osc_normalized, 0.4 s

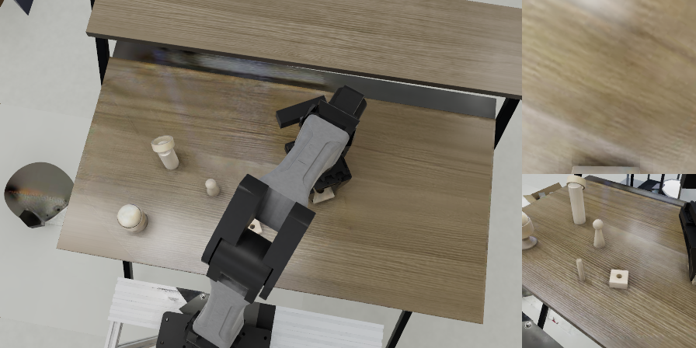R 299 -150 12, -2 1 -100, 50 -87 -1, 40. Camera 67 -74 969, 25 5 -97, 18 -98 0

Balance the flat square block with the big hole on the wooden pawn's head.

[-0.012, 0.052, 0.270, 0.003, 0.001, -0.070, 0.25]
